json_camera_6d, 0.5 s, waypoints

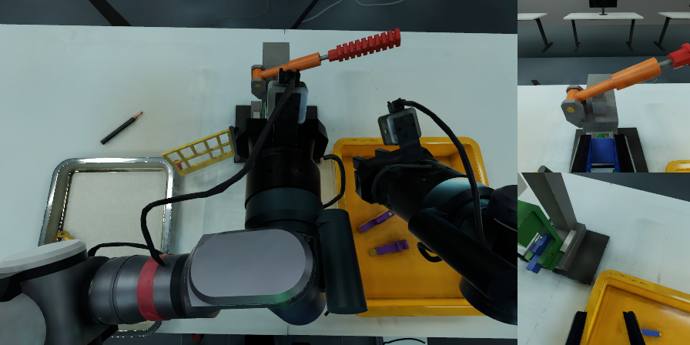R 190 -21 482, -22 -40 89, 94 -32 9, 31. L 31 -89 420, 1 -80 59, 100 2 0, 20. Camera 612, 1 -29 -96
{"right": {"position": [0.190, -0.021, 0.482], "rotation": [-0.244, -0.860, -0.449, 0.944, -0.317, 0.094], "gripper": 0.031}, "left": {"position": [0.031, -0.089, 0.420], "rotation": [0.012, -0.595, -0.804, 1.000, 0.018, 0.002], "gripper": 0.020}}

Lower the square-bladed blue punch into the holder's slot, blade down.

{"right": {"position": [0.190, -0.021, 0.482], "rotation": [-0.244, -0.860, -0.449, 0.944, -0.317, 0.094], "gripper": 0.032}, "left": {"position": [0.030, -0.100, 0.437], "rotation": [0.009, -0.596, -0.803, 1.000, 0.011, 0.003], "gripper": 0.000}}
